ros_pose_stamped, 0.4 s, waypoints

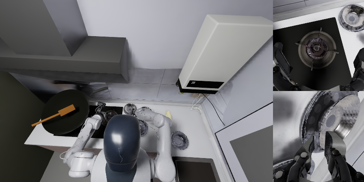R 575 -14 42, 47 40 -79, 60 51 62, 19. L 453 242 261, 79 -12 -60, -17 -99 -3, 121. Camera -49 -66 1205, 64 2 -77, 5 -100 2
right_pose: {position: {x: 0.5752, y: -0.0135, z: 0.0416}, orientation: {x: 0.397, y: 0.858, z: 0.296, w: 0.135}}
right_gripper: {position: 0.0187}
left_pose: {position: {x: 0.4528, y: 0.2420, z: 0.2609}, orientation: {x: 0.891, y: -0.080, z: 0.446, w: 0.026}}
left_gripper: {position: 0.1206}

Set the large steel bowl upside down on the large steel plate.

right_pose: {position: {x: 0.5315, y: -0.0732, z: 0.1092}, orientation: {x: 0.383, y: 0.881, z: 0.249, w: 0.122}}
right_gripper: {position: 0.0193}
